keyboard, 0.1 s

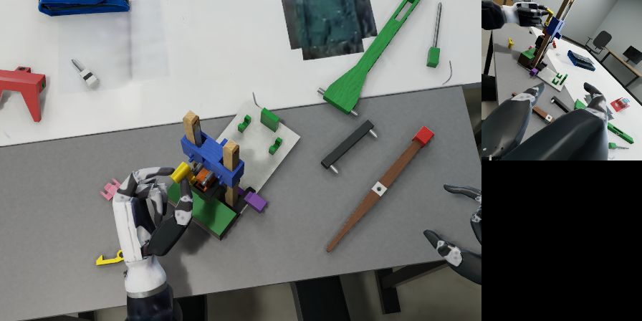R 258 842 167, -89 16 43, 30 -51 81, 56, tips 21 83 175, 23 157 190, 2 93 123, -16 98 125, -34 101 121. L -79 801 209, 66 -48 59, -75 -35 56, 12, tips 10 95 168, 13 130 178, 20 94 118, 37 92 111, 53 94 119. Camera 1018, 0 96 27, 100 0 0

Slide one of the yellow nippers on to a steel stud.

L> d1 w1 x12
